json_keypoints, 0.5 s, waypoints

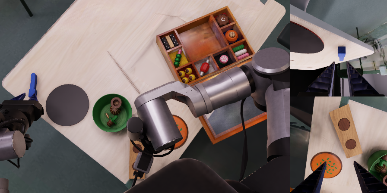R 260 -113 69, -4 8 -100, 79 61 2, 64. L 576 125 48, 53 -34 -78, 54 84 1, 29. Camera 136 -16 1105, 23 -14 -96, -54 -84 0
{"right": {"points": [265.1, -123.2, 188.1, 226.5, -139.3, 68.0, 293.1, -87.5, 69.3]}, "left": {"points": [511.7, 165.2, 141.6, 589.0, 145.4, 48.7, 562.7, 104.4, 48.3]}}

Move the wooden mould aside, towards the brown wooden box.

{"right": {"points": [242.1, -54.3, 180.0, 219.3, -89.1, 59.8, 266.1, -18.8, 60.2]}, "left": {"points": [511.7, 165.1, 141.7, 589.0, 145.3, 48.7, 562.7, 104.3, 48.3]}}
